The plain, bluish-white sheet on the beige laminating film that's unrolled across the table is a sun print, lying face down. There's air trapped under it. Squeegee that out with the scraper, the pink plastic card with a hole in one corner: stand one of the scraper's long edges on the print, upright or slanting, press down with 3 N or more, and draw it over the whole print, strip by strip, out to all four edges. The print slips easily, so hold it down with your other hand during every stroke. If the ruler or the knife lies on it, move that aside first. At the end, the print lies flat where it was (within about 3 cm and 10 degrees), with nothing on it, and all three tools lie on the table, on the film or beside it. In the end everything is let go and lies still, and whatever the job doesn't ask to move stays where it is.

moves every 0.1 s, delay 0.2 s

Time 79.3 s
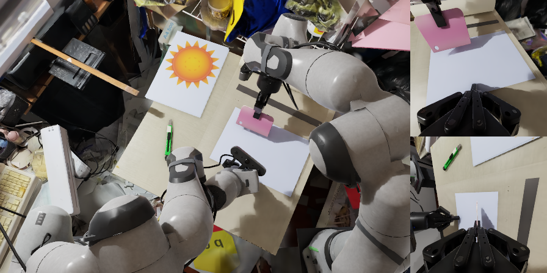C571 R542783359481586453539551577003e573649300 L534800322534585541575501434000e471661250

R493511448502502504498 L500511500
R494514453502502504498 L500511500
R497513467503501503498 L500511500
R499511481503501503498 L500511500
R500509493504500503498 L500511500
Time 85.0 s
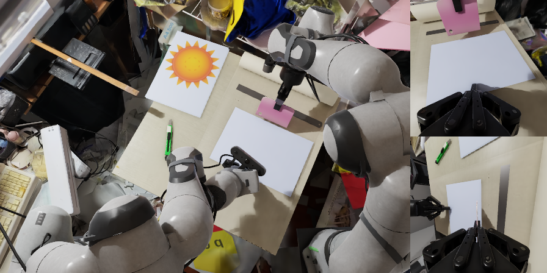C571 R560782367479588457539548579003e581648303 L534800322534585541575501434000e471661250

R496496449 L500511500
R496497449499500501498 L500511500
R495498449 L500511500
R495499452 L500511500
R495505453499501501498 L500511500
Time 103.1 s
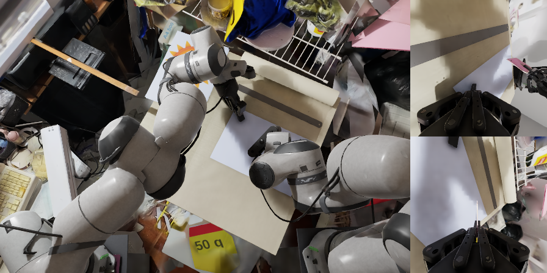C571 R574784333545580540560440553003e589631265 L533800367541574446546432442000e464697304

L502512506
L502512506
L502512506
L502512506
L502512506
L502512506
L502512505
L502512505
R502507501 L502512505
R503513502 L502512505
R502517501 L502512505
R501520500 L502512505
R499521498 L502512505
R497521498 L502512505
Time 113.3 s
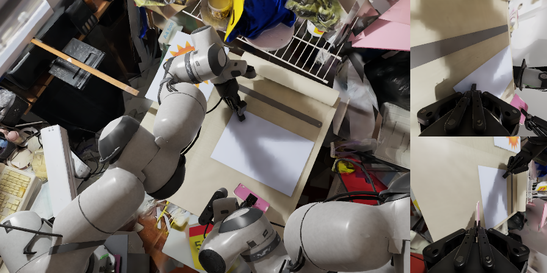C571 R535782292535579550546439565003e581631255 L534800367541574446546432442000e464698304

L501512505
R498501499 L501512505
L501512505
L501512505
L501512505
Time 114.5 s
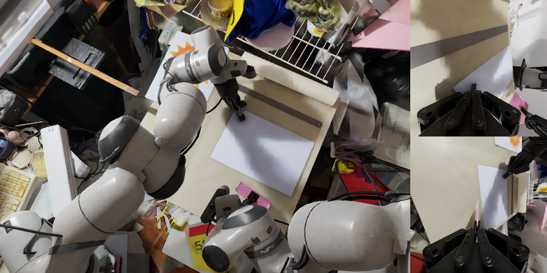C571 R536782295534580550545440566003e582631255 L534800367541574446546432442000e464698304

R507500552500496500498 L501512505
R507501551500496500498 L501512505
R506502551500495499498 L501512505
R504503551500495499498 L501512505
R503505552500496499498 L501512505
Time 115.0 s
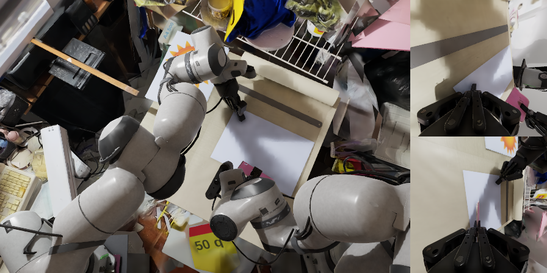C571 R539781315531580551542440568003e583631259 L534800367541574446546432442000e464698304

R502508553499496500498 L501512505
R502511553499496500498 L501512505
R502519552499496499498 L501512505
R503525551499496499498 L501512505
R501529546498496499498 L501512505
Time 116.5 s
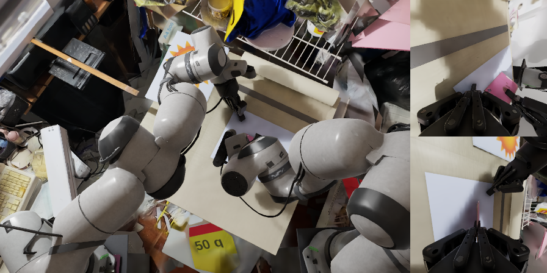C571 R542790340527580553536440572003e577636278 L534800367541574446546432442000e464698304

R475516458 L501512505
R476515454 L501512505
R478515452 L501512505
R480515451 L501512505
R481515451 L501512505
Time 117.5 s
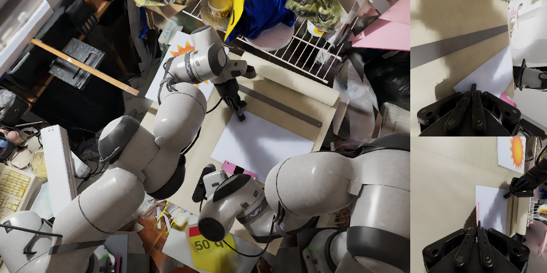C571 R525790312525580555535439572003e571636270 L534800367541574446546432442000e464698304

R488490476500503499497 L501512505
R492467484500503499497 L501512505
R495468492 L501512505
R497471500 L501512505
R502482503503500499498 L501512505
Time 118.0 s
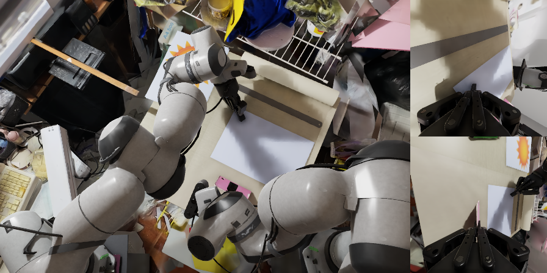C571 R520787301527582551537442573003e570636267 L534800367541574446546432442000e464698304

R506492502502500498498 L501512505
R507497501502500497498 L501512505
R506498501502500497498 L501512505
R504498501 L501512505
L501512505
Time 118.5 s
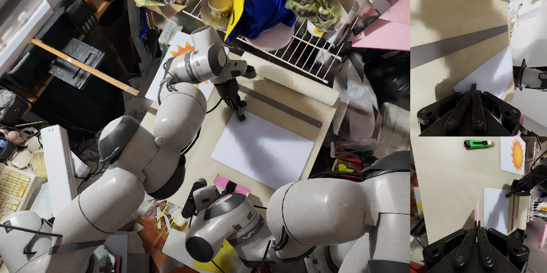C571 R520783301526581553536441572003e574634263 L534800367541574446546432442000e464698304

L501512505
L501512505
L501512505
R498500501 L501512505
R498500501 L501512505
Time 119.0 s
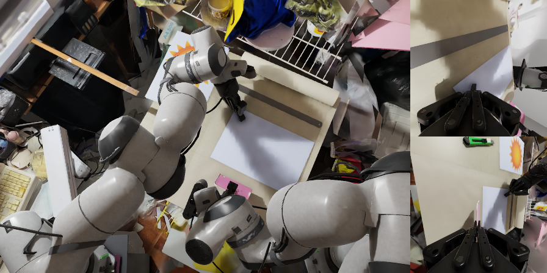C571 R521782301527580554535439571003e574634262 L534800367541574446546432442000e464698304

R498500501 L501512505
R498500501 L501512505
L501512505
L501512505
L501512505
L501512505
L501512505
R502501514 L501512505
R503500529 L501512505
R504500540 L501512505
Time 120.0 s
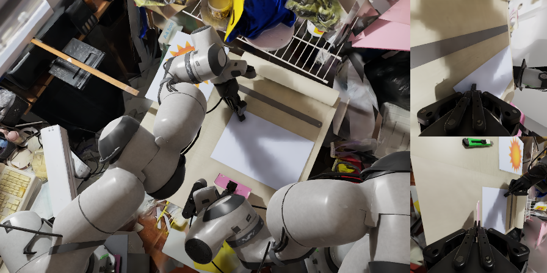C571 R520782302527580554536439571003e574634263 L534800367541574446546432442000e464698304

R504500549 L501512505
R503502552 L501512505
R501504548498498502498 L501512505
R500507547498498502498 L501512505
R499508547497497502498 L501512505
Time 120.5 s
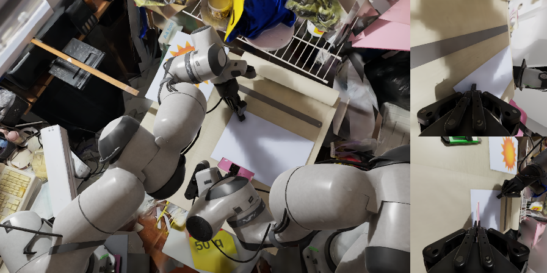C571 R523780318530578555537438569003e575634266 L534800367541574446546432442000e464698304

R499509546498497501498 L501512505
R499511547497497501498 L501512505
R499513548498497501498 L501512505
R498514546498497502498 L501512505
R498520546498497502498 L501512505
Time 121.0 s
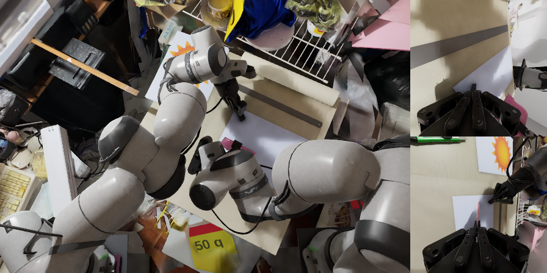C571 R525779334530578554537438569003e575635272 L534800367541574446546432442000e464698304

R498526545497497502498 L501512505
R498529540497497501498 L501512505
R496529526497497501498 L501512505
R494527513498496501498 L501512505
R491524502498496502498 L501512505
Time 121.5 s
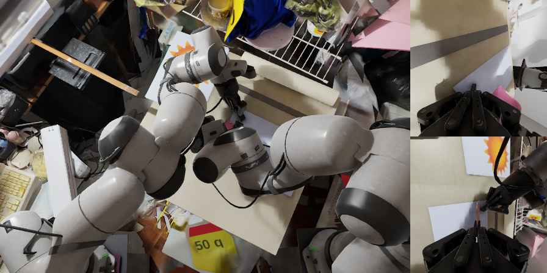C571 R527784351530579554537438569003e573639281 L534800367541574446546432442000e464698304

R490521496499497502498 L501512505
R489520492499498503498 L501512505
R488519489500498503498 L501512505
R484519483500497503498 L501512505
R482518477500497502498 L501512505
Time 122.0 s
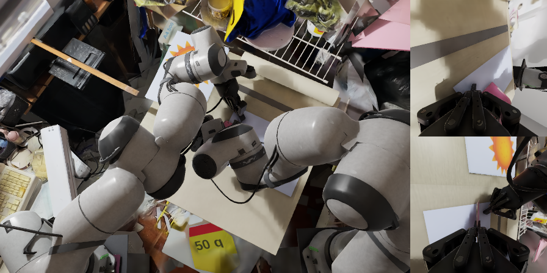C571 R526789351530579553536439571003e570642285 L534800367541574446546432442000e464698304

R478516468500497502498 L501512505
R476515459 L501512505
R476515452 L501512505
R477514449 L501512505
R479514447 L501512505
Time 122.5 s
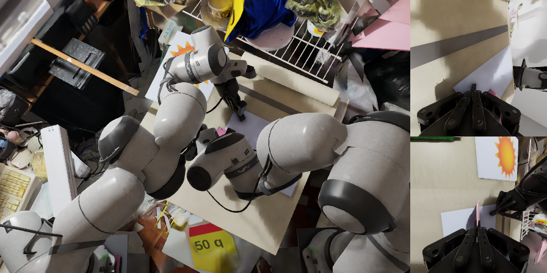C571 R519790343527579555536438570003e567642284 L534800367541574446546432442000e464698304

R481514447 L501512505
R482514448 L501512505
R482514449 L501512505
R482514450 L501512505
R481515450 L501512505
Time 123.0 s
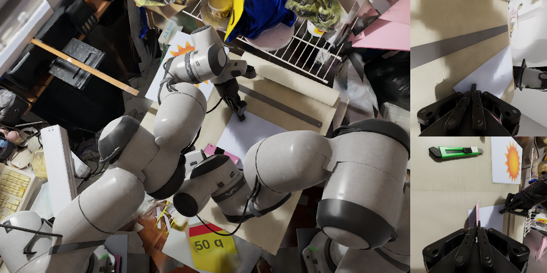C571 R510790327527579555535438571003e563643279 L534800367541574446546432442000e464698304

R483515456 L501512505
R484515461 L501512505
R490489474 L501512505
R493466482 L501512505
R497467491 L501512505
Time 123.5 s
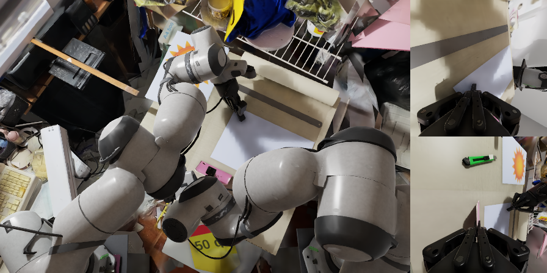C571 R504791312527580554535439571003e561642275 L534800367541574446546432442000e464698304

R499471498 L501512505
R503483500 L501512505
R507493499 L501512505
R508499498 L501512505
R508499498 L501512505
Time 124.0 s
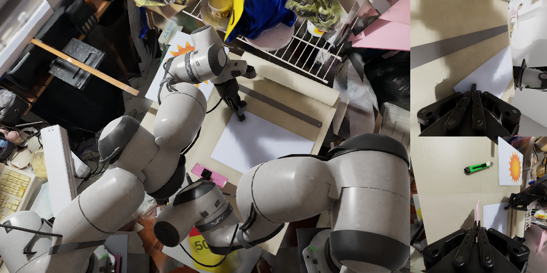C571 R502783311527580554537440571003e564640272 L534800367541574446546432442000e464698304

R506498499 L501512505
R503497500 L501512505
R501497500 L501512505
L501512505
L501512505
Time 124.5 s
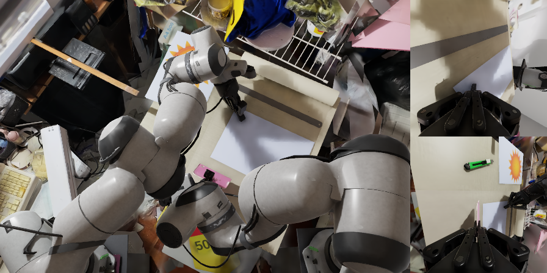C571 R504782310528580554535439571003e564639271 L534800367541574446546432442000e464698304

L501512505
R498502500 L501512505
R498502500 L501512505
R498502500 L501512505
R498502500 L501512505
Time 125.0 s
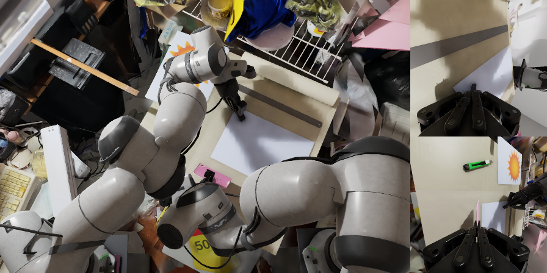C571 R504782310527579554535439571003e564639270 L534800367541574446546432442000e464698304

R498502500 L501512505
R496506490505500498498 L501512505
R494509480511500494498 L501512505
R494519478516501492498 L501512505
R491529480520501490498 L501512505
R489530490516501493498 L501512505
R490528499511501496498 L501512505
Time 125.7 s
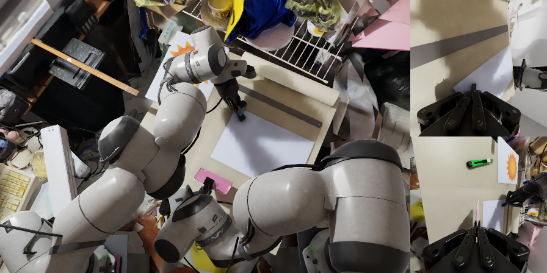C571 R505784304532572562531430565003e559642269 L534800367541574446546432442000e464698304

R491523507507502499498 L501512505
R492516511505502500498 L501512505
R493509510504501500498 L501512505
R493505507504501500498 L501512505
R494503505504500501520 L501512505
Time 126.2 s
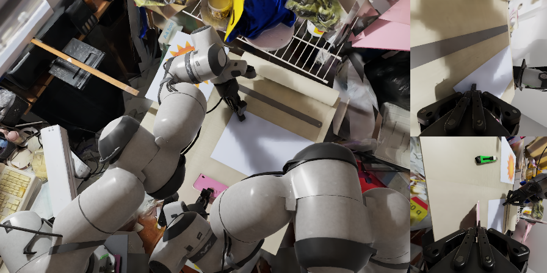C571 R504792302535567566528425560003e549649271 L534800367541574446546432442000e464698304

R494502505504500501520 L501512505
R495502505504500501519 L501512505
R495502504504500501509 L501512505
R496502503504501500500 L501512505
R497503501 L501512505
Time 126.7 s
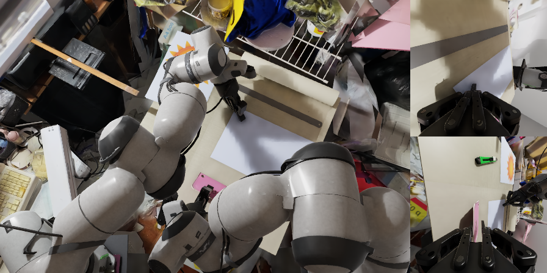C571 R503792303534566567528425559023e548650271 L534800367541574447546432442000e464698304

R498502499 L501512505
R498501499 L501512505
L501512505
L501512505
R501498500 L501512505
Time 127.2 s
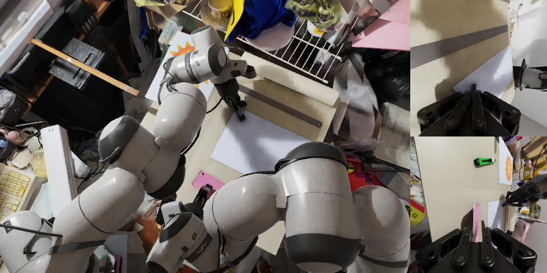C571 R502793303535564569529423557022e546651272 L534800367541574447546432442000e464698304

R499499494 L501512505
R496500489 L501512505
R494504485 L501512505
R493508483 L501512505
R491512478 L499497502
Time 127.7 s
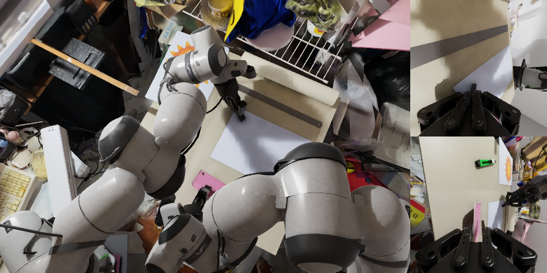C571 R500792302534564569529423557022e545652271 L534800367541574447546432442000e464698304

R489515473 L498483500
R491512476 L498481499
R492504476 L494470500501499501520e504477489
R492495478 L490461501501499501520e503472488
R494473482498502499519 L487454500500499501536
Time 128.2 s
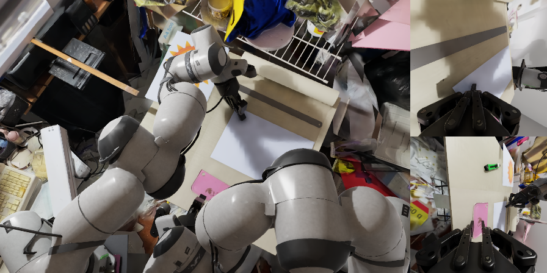C571 R496796294533563570528423557022e543654269 L534798368542574447546433442004e464696303

R496455485498502499519 L486449498498499500526
R498439489498501499536 L485447497497499500537
R499427491498500499527 L483448496497499500527
R502443495498500499518 L485461494497499501518
R506463497498500499510 L487473491497499502508
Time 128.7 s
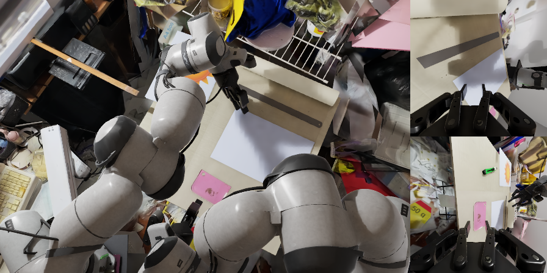C571 R493783288534563569529423556050e545652266 L532784371543575449545434440052e464690302

R510483500 L490484489497499502500
R513495501498500498500 L491490488497500503500
R512499500497500498500 L492492489497500503500
R511499500497500498500 L492491490497500503500
R508497501 L493490492498500502500
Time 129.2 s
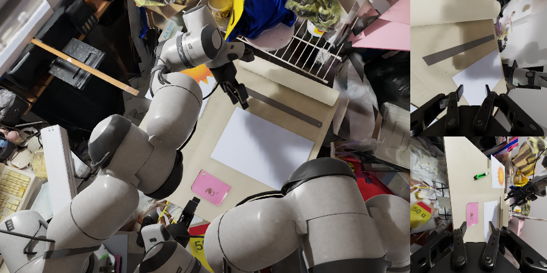C571 R492775288534563570530423556060e551646263 L530780371543574449545433441060e463686301

R504497502 L494491495
R501497501 L497494497
L499498499
R498502499
R499503499 L501503500
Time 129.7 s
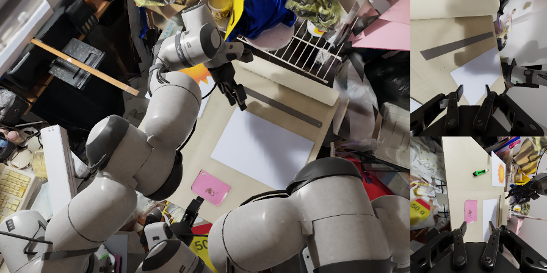C571 R494773288535564569528423557060e552645263 L528777369542574448546433442060e463684300

R499503500 L501503501
R499502500 L501502501
R499502501 L501502502
L501502502
L501502502
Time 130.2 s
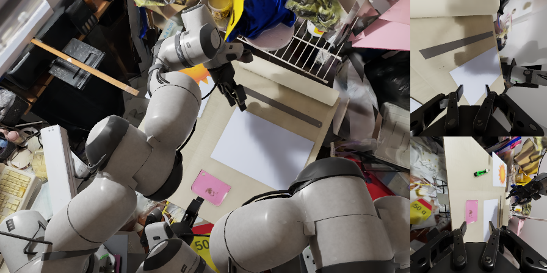C571 R494774288535565568529424558060e553644263 L528777369542574447547433442060e463683299

L501502502
L501502502
L501502502
L501502502
L501502502
L501502502
L501501502
L501500502
L501500502
L501500502
L500500502
L500500502
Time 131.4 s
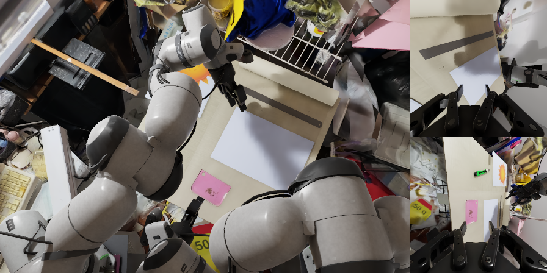C571 R495774288535565568529424558060e553644263 L529777369541574447546433442060e463684299

R498499500
